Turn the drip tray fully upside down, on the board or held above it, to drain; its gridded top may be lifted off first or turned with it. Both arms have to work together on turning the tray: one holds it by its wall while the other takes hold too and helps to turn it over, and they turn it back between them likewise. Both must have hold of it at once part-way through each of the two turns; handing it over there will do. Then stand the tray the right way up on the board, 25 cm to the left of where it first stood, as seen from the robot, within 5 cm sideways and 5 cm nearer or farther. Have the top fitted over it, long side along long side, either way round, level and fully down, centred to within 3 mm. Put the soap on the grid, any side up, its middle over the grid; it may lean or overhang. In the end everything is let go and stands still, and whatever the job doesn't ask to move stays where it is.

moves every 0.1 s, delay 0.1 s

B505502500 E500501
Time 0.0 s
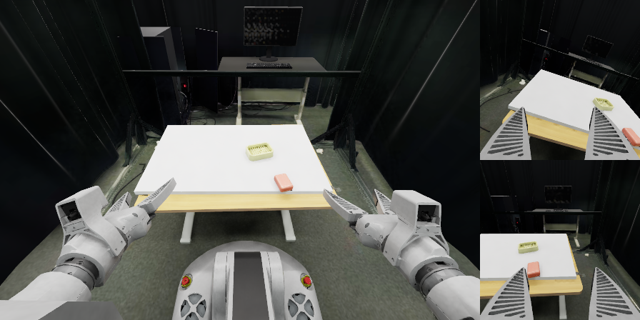C541 R576601333502537593600500498119e552558172 L445598335500535594595470511120e459559171 E500542

B510503500
B514505500
B518506500
B520507500
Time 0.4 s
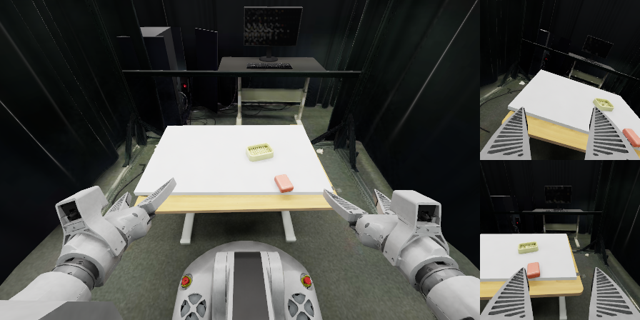C541 R576601334502537593600500498119e552558172 L445598335500535594595470511120e459559171 E500542

B520507500
B521507500
B521507500
B521507500
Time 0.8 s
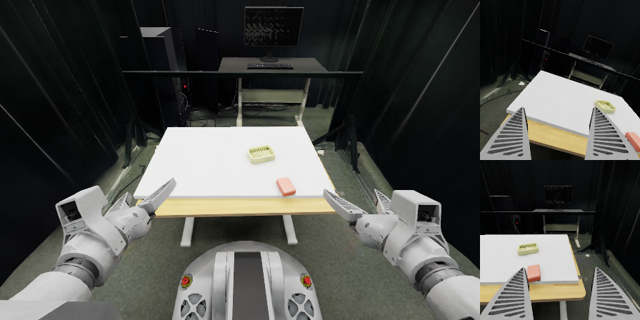C542 R575600331501537593600500499119e552557169 L444597332500535594595470512120e460558168 E500542

B521507500
B521507500
B521507500
B521507500
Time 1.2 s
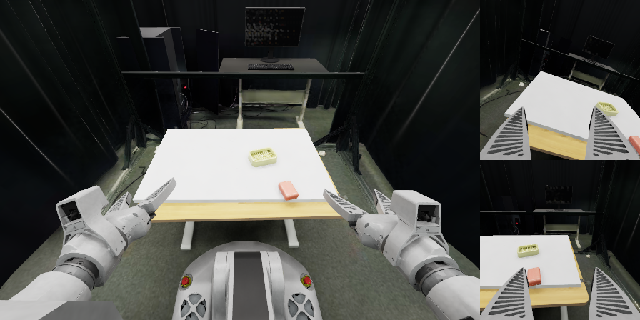C542 R572603333501537593600500499119e549560172 L441600334500535594595470512120e457561170 E500542

B521507500
B521508500
B521508500
B520508500
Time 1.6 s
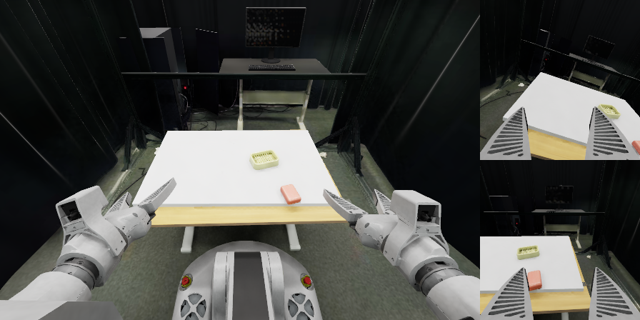C541 R572604334502537593600500498119e548561172 L441601335500535594595470511120e456562171 E500542

B520507500
B520507500
B521507500
B521507500
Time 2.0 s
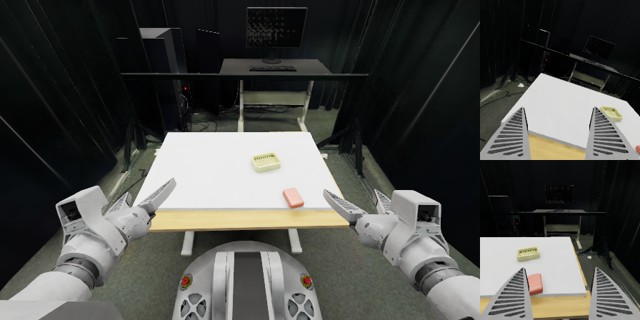C541 R571601335501537593600500499119e548557173 L440597335500535594595470512120e456558171 E500542

B521507500
B521507500
B521507500
B521507500
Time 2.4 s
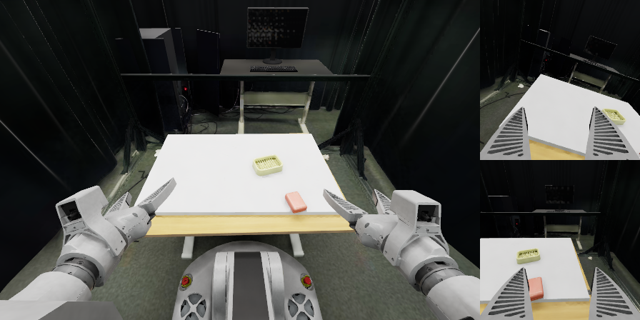C541 R572603334501537593600500499119e549560172 L440600335500535594595470512120e456561171 E500542

B521508500
B521508500
B521508500
B516506500
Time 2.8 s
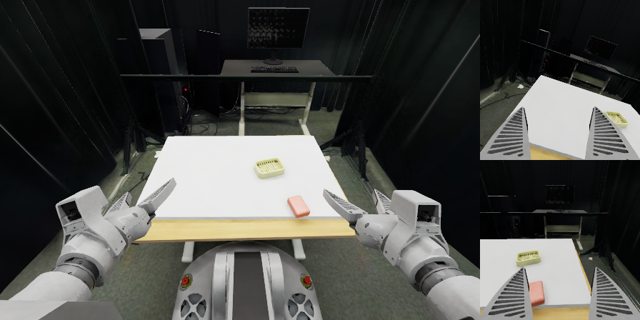C541 R573601331501537593600500498119e550558169 L441598332500535594595470512120e457559168 E500542

B511504500
B507503500
hold
hold
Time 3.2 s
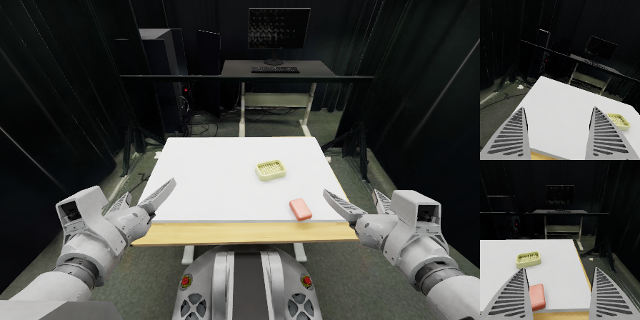C541 R572602334501537593600500499119e551558172 L441598334499535594595470512120e458559170 E500542

hold
hold
R498501502500500500460 L507503506500503501494
R497503505500499500460 L514506512499506502494
R495505508499499500460 L521509518499510504500e461528517
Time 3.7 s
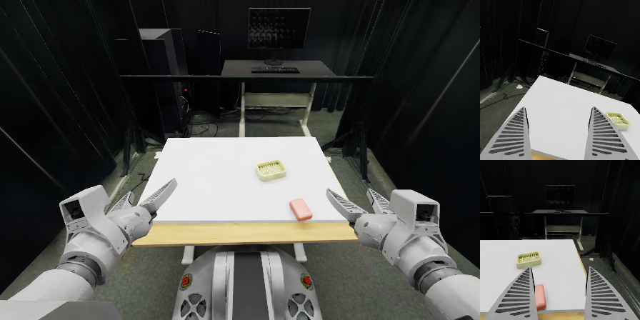C541 R572602335500537593600500500087e551559173 L442599335501536593595471510114e455562172 E500542

R494506509499499500460 L526510522499512505500e454532524
R493505511500498500464 L530510524499513505500
R494506511499498499487e510516509 L529509524499513504500
R493506511e510516509 L528509524499513504500
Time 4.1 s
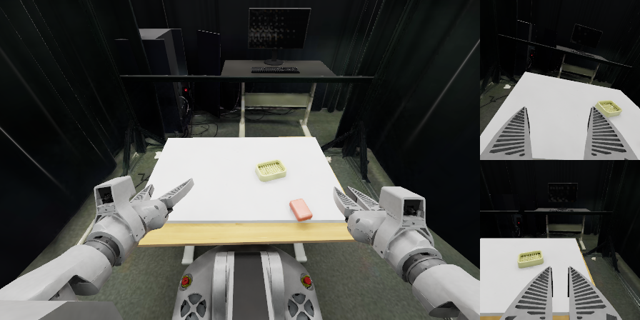C541 R570605338499539592600500502028e553565176 L452605343513539591597477496113e441574181 E500542

R493505511500499500500 L529509524499513504500
R494506510499498500500 L529508524499513504500
R494506510 L530508524499513504500
R493506511 L530508523499513504500
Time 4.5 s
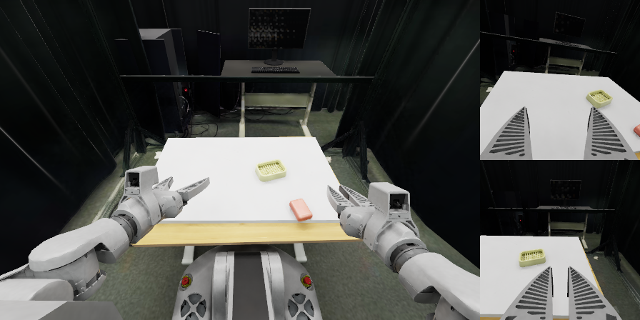C541 R567607342497540592600499504028e555571180 L462610352526543586596483479113e431585197 E500542

R493507510499499500500 L530509523499513505500
R494506510 L530509523499513505500
R494505511499498500500 L528508523499513505500
R494506511 L527508523499513505500
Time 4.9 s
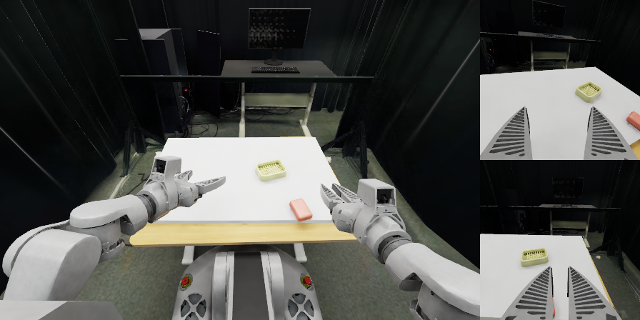C541 R564610346495541591600500505028e556576185 L474615361538547579592488463113e421590217 E500542

R493506511500498500500 L528508523498513504500
R493506510 L528508522498513504500e477494555
R493506510499498499500 L527507523499513505500e478490554
R494507510 L523508524500512506500
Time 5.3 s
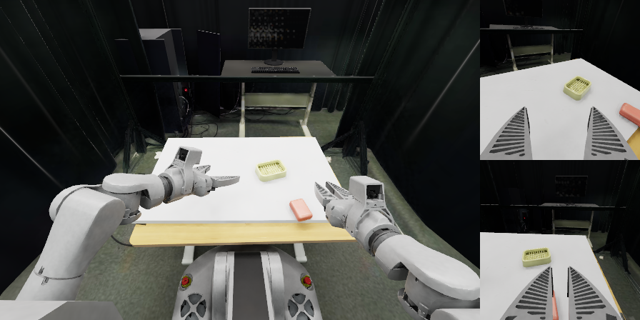C541 R561613350493542591600500508028e557581189 L486619370549553569584492447113e413590238 E500542

R493506511499499500500 L526507524499513505500
R494506511499499500500 L525506525499513505500
R494505511499498500500 L524504527500512505500
R494506510 L524503527500512505500
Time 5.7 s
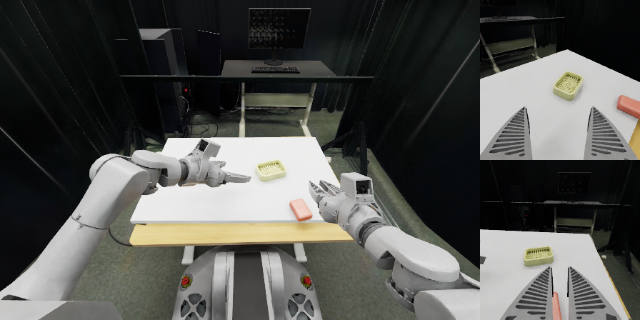C541 R559615354492544590600499510028e558585195 L498625377557559557573495432113e408585259 E500542

R493506510499498500500 L525503526500512505500
R492507510 L524502527500512505500
R492506511 L525502527500513504500
R494506511499499499500 L525501528500512504500
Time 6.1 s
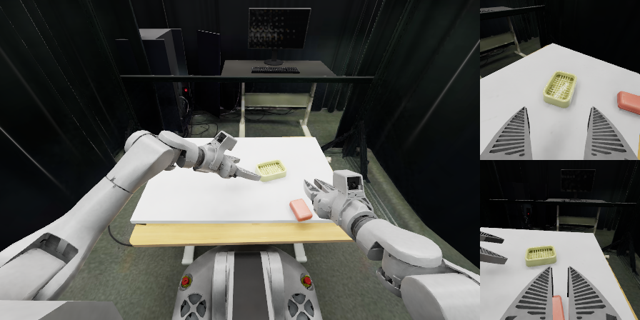C541 R556618358490545589599500512028e559589200 L509630385562565544559498420113e410577279 E500542

R494506511499498499500 L526501527500512504500
R496503507 L518496518501507502500
R495503505 L515495517501506502500
R494504506 L520503512499509502500
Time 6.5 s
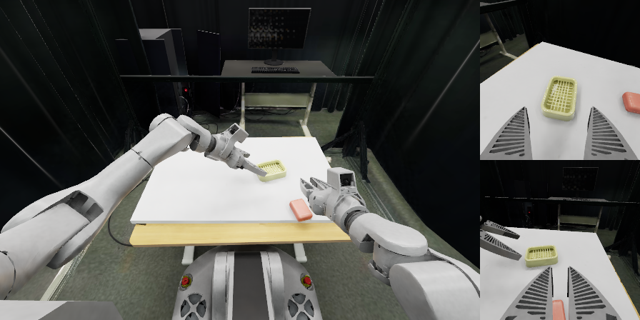C541 R554620362489546588599499513028e559591204 L517633393564569535548500412113e415568295 E500542

R496504506499499500500 L520499515500509502500
R498502504 L512495511501505501500
R498501503 L511496508500504501500
R497502503 L512502505499504501500
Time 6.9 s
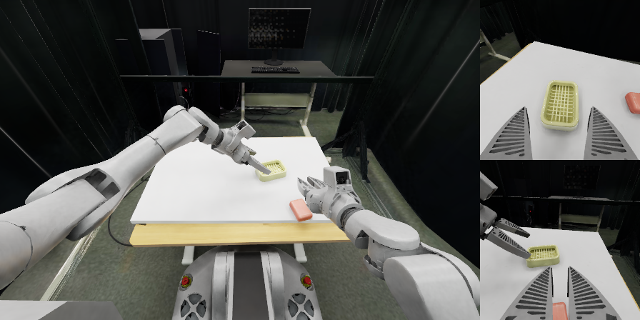C541 R553621364488546588599499514028e559592207 L522634398565571528540500408113e422562304 E500542

R496503503 L513499506500504501500
R497502502 L511499504500504501500
R498501502 L509499503500504500500
R499501502 L508500503500503500500
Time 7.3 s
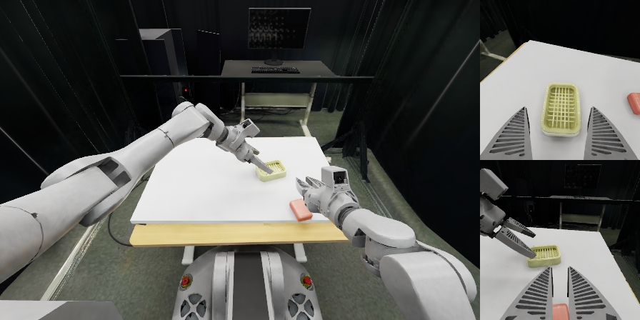C541 R552622364488547588599499514028e559593208 L525635400564572525536500407113e426559308 E500542

R499501502500499500500 L508500502
R499501502 L508499501500503500500
R499501502 L507500500500504501500
L506500501
